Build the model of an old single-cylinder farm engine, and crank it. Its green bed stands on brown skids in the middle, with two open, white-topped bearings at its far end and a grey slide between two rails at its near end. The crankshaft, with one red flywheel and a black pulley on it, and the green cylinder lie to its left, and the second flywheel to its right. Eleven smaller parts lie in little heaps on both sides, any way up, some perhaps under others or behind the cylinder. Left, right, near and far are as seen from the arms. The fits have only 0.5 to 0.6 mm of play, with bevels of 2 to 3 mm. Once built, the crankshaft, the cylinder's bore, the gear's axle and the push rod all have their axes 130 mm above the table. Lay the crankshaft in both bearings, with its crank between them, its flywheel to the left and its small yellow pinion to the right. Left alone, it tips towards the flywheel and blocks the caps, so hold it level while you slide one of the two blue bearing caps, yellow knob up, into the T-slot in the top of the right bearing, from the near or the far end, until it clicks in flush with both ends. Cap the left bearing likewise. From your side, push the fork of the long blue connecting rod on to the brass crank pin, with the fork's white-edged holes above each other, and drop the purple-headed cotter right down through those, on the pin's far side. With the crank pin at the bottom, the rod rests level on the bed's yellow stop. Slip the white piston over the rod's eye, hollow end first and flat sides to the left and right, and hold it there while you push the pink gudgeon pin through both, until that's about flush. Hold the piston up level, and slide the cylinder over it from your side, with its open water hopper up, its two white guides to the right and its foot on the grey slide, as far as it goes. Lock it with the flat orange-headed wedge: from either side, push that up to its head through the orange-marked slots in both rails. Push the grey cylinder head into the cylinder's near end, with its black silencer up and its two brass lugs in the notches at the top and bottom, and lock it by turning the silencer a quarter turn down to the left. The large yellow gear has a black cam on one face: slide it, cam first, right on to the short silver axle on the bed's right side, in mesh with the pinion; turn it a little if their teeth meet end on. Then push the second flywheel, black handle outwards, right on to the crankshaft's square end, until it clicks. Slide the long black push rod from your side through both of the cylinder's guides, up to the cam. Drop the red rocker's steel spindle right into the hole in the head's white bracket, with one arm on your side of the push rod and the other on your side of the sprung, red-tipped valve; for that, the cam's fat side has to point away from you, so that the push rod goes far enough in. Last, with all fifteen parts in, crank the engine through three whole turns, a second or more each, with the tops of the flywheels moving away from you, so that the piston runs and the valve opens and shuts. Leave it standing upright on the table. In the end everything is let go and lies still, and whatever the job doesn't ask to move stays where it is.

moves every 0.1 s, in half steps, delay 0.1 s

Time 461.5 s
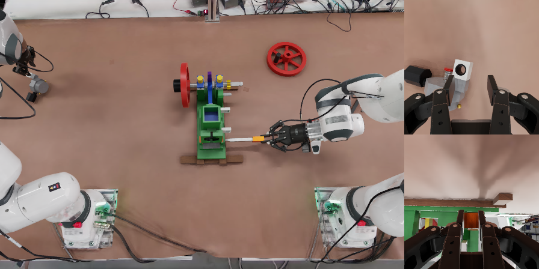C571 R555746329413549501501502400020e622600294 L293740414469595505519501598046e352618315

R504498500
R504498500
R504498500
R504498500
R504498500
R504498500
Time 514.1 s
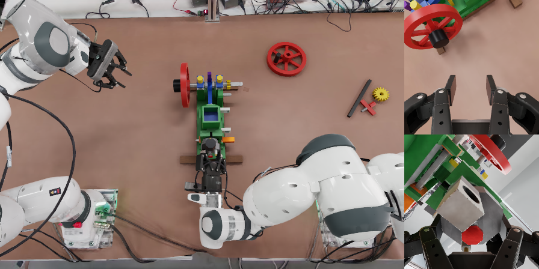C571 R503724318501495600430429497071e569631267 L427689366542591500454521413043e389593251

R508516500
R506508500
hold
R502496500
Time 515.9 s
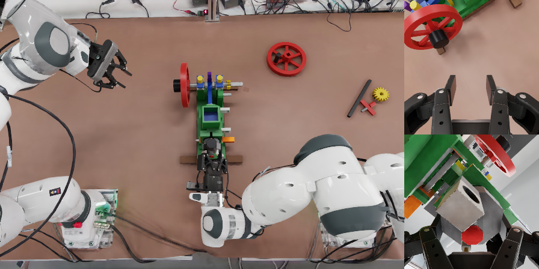C571 R504727319502495600429430497071e568632268 L427689366542591500454521414043e389593251

R498496516
R498496516
R498496516
R500498516
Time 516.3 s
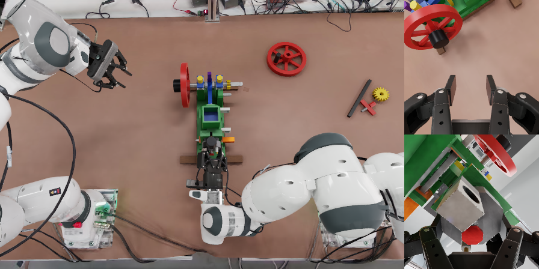C571 R504726321502494600429430497071e568632269 L427689366542591500454521414043e389593251

R500498516
R500498516
R500498516
R500498516
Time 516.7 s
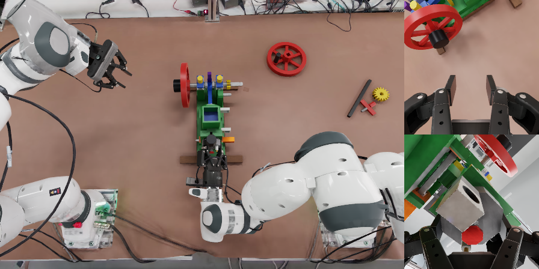C571 R504726323502494600429430497071e569632269 L427689366542591500454521414043e389593251

R500498512
R500498508
R502498506
R502498506
R502498506
R502498506
R502498506
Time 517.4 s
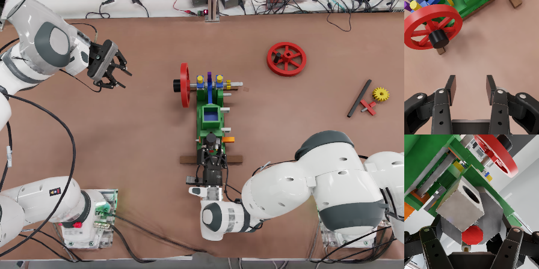C571 R504726324502495600429430497071e569632270 L427689366542591500454521414043e389593251

R502498506
R502498506
R502498506
R502498506
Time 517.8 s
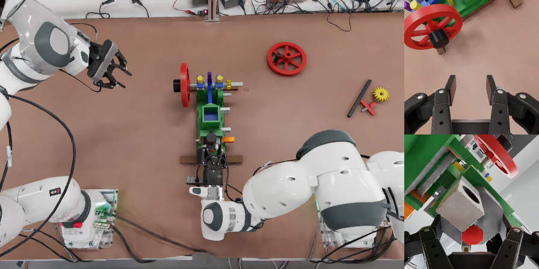C571 R504726324501495600429430497071e569631270 L427689366542591500454521414043e389593251

R502500504
R502500504
R502500504
R502500504
R502500504
R502500504
R502500504
R502500504
R502500504
R500500504500502486490
R498498502501502472490
R498498502501502460490
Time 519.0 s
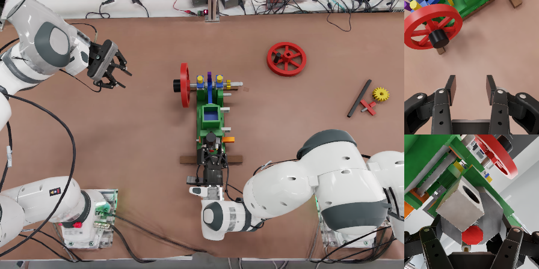C571 R504726324501496600425434498071e569631270 L427689366542591500454521414043e389593251

R498498502503502456490
R498500502503500454490
R498500502503500452490
R498500502501500452490
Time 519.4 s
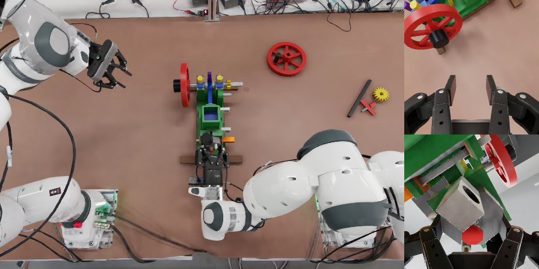C571 R503726324499495600411454497071e569631270 L427689366542591500454521414043e389593251

R498500502501500452490
R496500502501500454490
R496500502501500454490
R496500502501500454490
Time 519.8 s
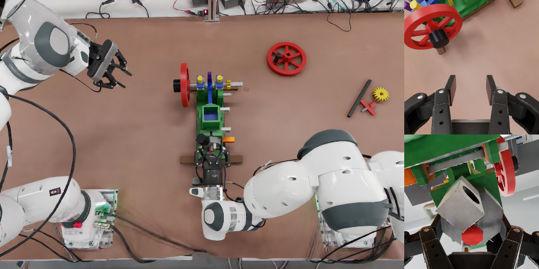C571 R503725324498495600403477497071e570631270 L427689366542591500454521414043e389593251

R498500502501500452490
R498502502501500452490
R496502502501500452490
R496502502501500452490
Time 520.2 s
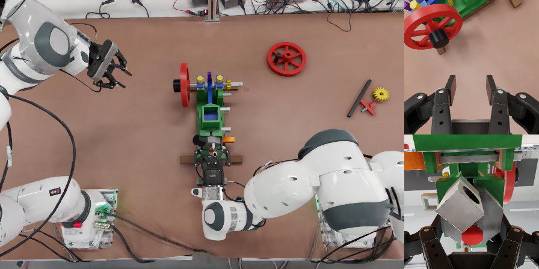C571 R502725324496495600400506497071e570630270 L427689366542591500454521414043e389593251

R496502502501500454490
R496504502501500454490
R498504502501500454490
R498504502501498452490
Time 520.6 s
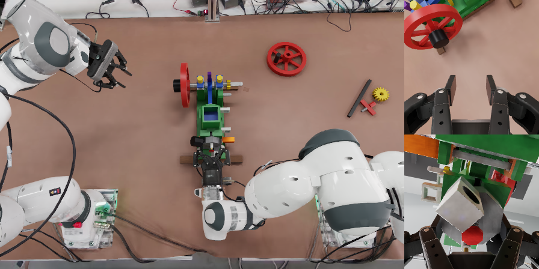C571 R501726324495496600405530496071e570630270 L427689366542591500454521414043e389593251

R498504502501498452490
R498504502501500452490
R498504502501500454490
R498504502501500454490
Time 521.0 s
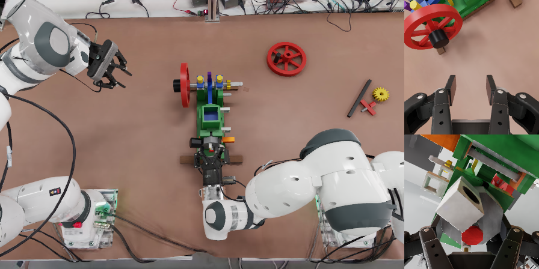C571 R501726324493497600415553496071e571629269 L427689366542591500454521414043e389593251

R498504502501500454490
R498504502501500452490
R498504502501500452490
R500504502501500468490
